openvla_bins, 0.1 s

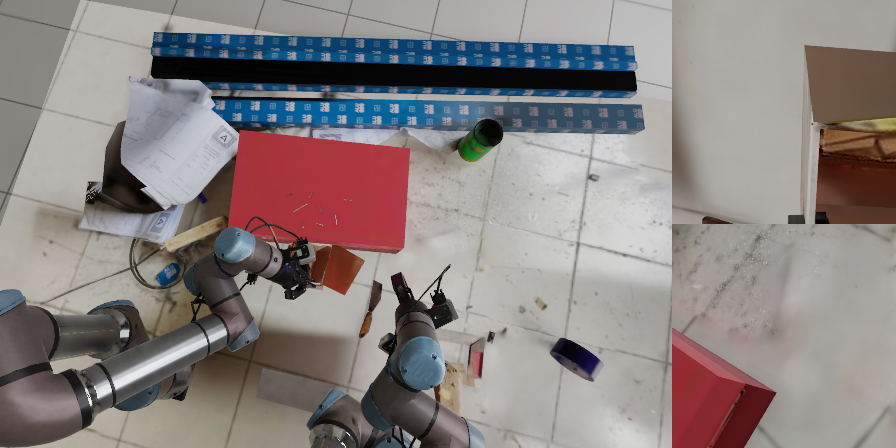R 173 171 952, 9 -23 97, 43 89 17, 87. L -69 161 1068, 51 39 77, 18 -92 35, 5. Camera 1211, 0 -18 -98

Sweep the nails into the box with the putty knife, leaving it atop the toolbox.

123 134 137 123 131 111 254 128 128 128 128 128 128 0
